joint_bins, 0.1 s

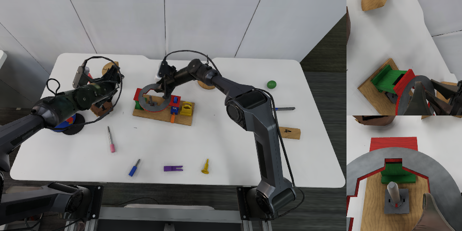R joints 26 139 -108 50 43 -85, 459 58 106, 14 70 -70, 98 -19 0, 33. L joints -14 83 -44 -23 4 -44, 385 203 229, 73 -21 -65, 48 -51 71, 56. Camera -12 3 765, 44 -2 -90, 0 -100 2

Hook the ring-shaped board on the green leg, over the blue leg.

128 129 128 128 129 129 121 128 128 128 128 128 128 144
